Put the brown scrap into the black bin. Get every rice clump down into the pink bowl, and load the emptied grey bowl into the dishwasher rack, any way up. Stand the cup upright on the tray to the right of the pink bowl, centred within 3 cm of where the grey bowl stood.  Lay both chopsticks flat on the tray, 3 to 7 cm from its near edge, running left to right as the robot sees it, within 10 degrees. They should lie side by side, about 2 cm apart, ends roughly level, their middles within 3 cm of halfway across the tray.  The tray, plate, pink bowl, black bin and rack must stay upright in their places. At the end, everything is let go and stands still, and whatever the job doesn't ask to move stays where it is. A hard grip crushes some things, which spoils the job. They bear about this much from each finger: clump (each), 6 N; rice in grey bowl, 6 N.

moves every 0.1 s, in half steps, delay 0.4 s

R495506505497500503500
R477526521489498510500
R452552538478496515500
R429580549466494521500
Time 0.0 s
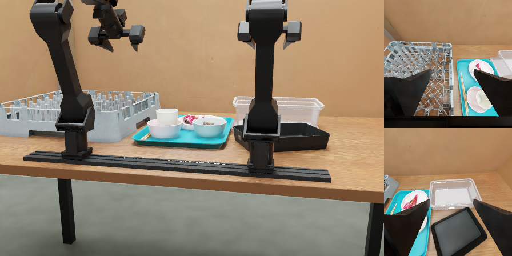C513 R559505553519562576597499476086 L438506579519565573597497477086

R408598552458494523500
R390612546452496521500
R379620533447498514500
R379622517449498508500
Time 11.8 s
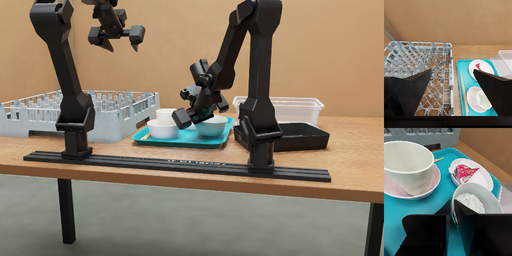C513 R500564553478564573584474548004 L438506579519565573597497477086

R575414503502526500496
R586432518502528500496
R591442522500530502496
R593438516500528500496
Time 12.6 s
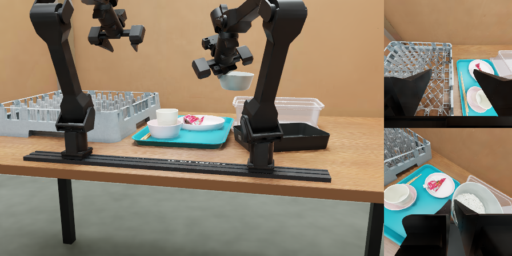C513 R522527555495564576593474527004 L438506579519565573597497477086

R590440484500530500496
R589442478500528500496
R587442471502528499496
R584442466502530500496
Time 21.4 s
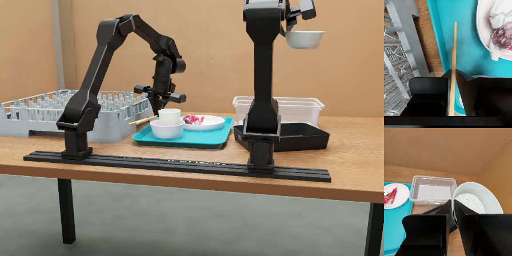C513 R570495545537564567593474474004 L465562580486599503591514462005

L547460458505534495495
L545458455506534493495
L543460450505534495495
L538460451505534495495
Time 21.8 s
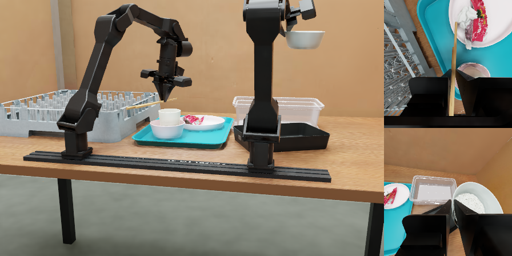C513 R570495545537564567593474474004 L472550574490599507582512445005

L537460449503532495495
L535460447503534495495
L520476468503520497495
L506492491502508499495
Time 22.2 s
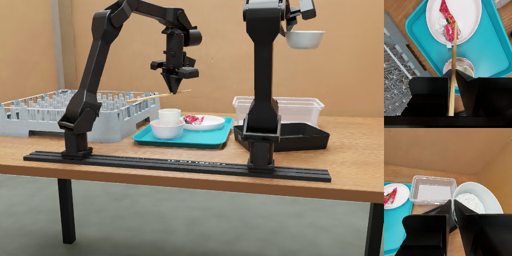C513 R570495545537564567593474474004 L482541565496599512568511427005

hold
hold
hold
hold
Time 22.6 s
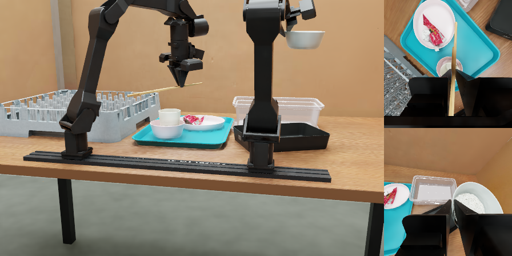C513 R570495545537564567593474474004 L488535557502599514553511416005

hold
L511516490498506501495
L533556465495526505495
L558604429489550510495
L563638398487566513495
L546644383489568514495
L523624392489560510495
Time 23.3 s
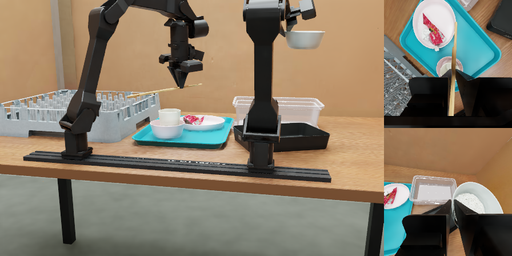C513 R570495545537564567593474474004 L489538556502599514551511415005

L509580428492540506495
L503532470497516503495
L501506496
hold
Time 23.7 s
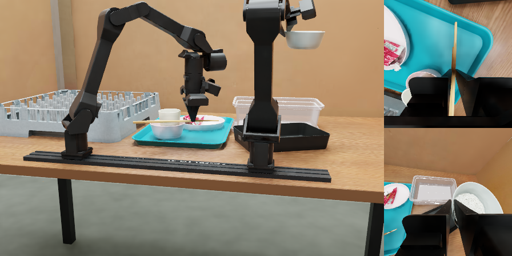C513 R570495545537564567593474474004 L498564536498600505510505401005

hold
hold
hold
hold
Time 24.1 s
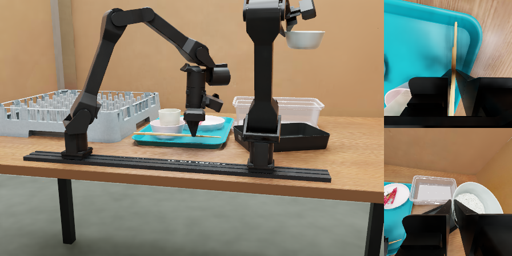C513 R570495545537564567593474474004 L499571529496600503498503400005

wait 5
L503508507499512498495
L505518514499524494495
L504522517499526494494
L504520509499518498495
L503518507500510500495
L501510502500506500514
L500504500500502500513
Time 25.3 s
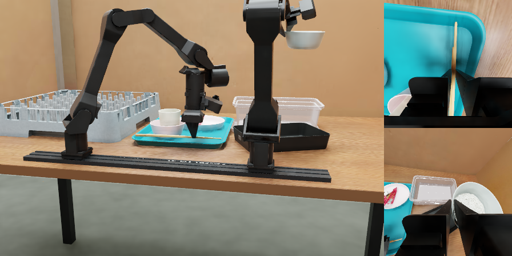C513 R570495545537564567593474474004 L500573531499600503488503401005

L500500500500500500512
hold
hold
hold
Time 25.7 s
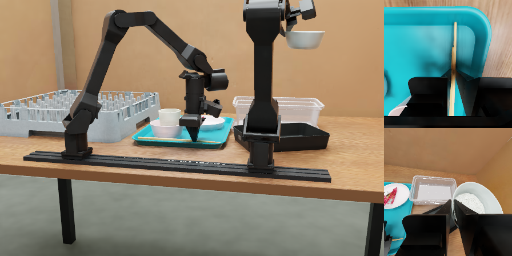C513 R570495545537564567593474474004 L500576532500600503481503402014

hold
hold
L509500498
L517500496498500501500
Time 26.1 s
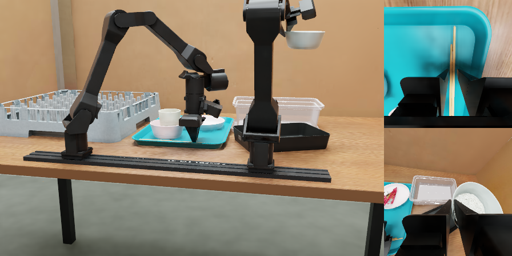C513 R570495545537564567593474474004 L500576532500600503481503402017

L522500495
L519500498
L517500498498500501500
L515500497
L513500497
L513502497498500501500
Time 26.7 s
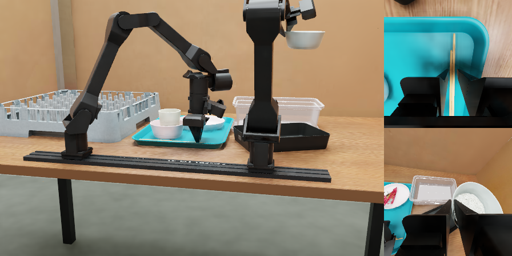C513 R570495545537564567593474474004 L503576532499600502481502402017

L513500499
L509500498
L509500496
L511500498498498501500
